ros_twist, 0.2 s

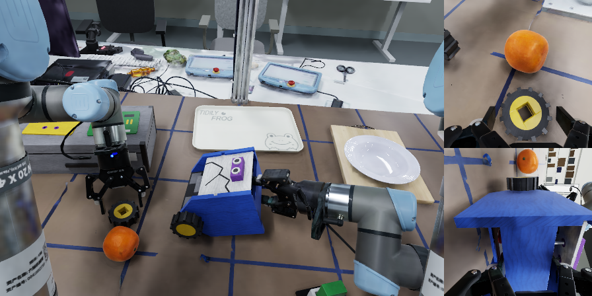R 441 -41 111, 36 88 -32, 2 34 94, 61. L 410 286 28, -53 -19 -83, -34 94 0, 88. Camera -30 24 642, 76 3 -65, 7 -100 4

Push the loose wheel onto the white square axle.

right_twist: {linear: {x: 0.000, y: 0.000, z: 0.000}, angular: {x: 0.00, y: 0.00, z: 0.00}}
right_gripper: {position: 0.022}
left_twist: {linear: {x: -0.002, y: -0.001, z: -0.009}, angular: {x: 0.00, y: 0.00, z: 0.00}}
left_gripper: {position: 0.088}
